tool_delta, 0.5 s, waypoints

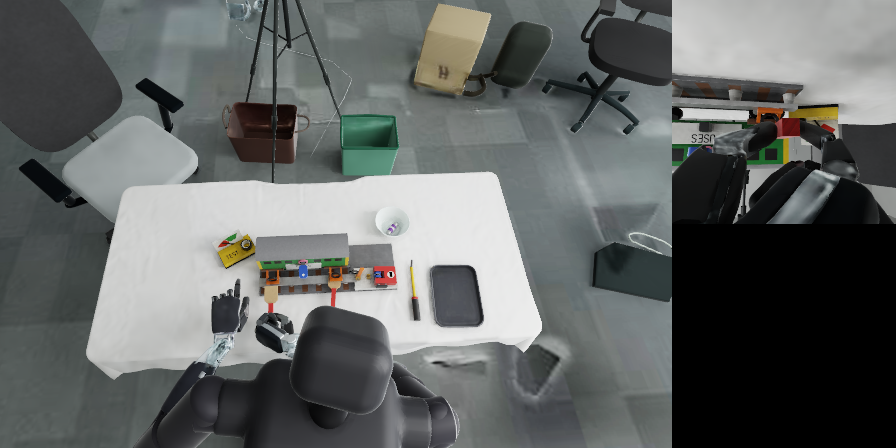R -171 1119 268, -22 55 81, -97 0 -26, 14, tips 17 22 127, 21 68 146, 6 39 86, -11 34 83, -29 33 81. L -252 1036 325, -7 55 83, -16 -83 53, 53, tips -36 -2 127, -36 79 145, -11 34 85, 6 36 82, 22 39 80. Camera 1197, 1 89 46, 100 -2 0

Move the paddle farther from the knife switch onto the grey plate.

R496315440479476511486t500500500i500500500 L500500500500500500507t500500500i500500500r500500500
